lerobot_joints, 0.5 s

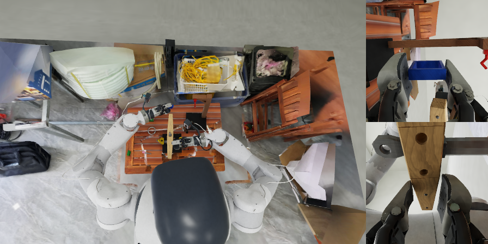R joints -58 -49 22 -92 46 -13 51, 294 60 229, -16 99 0, 0 0 -100, 31. L joints 59 -49 -35 -80 -39 -11 -27, 517 94 221, 51 -83 -21, -2 -26 97, 42. Camera 73 3 1325, 30 1 -95, 4 -100 0
{"right_j1.pos": -57.9, "right_j2.pos": -48.9, "right_j3.pos": 22.4, "right_j4.pos": -92.1, "right_j5.pos": 46.4, "right_j6.pos": -12.7, "right_j7.pos": 51.1, "right_grip.pos": 25, "left_j1.pos": 58.5, "left_j2.pos": -49.1, "left_j3.pos": -35.0, "left_j4.pos": -79.7, "left_j5.pos": -38.9, "left_j6.pos": -11.3, "left_j7.pos": -27.1, "left_grip.pos": 33}

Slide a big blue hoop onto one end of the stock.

{"right_j1.pos": -57.9, "right_j2.pos": -48.9, "right_j3.pos": 22.4, "right_j4.pos": -92.1, "right_j5.pos": 46.4, "right_j6.pos": -12.7, "right_j7.pos": 51.1, "right_grip.pos": 11, "left_j1.pos": 63.8, "left_j2.pos": -50.3, "left_j3.pos": -36.8, "left_j4.pos": -80.3, "left_j5.pos": -43.9, "left_j6.pos": -18.0, "left_j7.pos": -27.2, "left_grip.pos": 18}
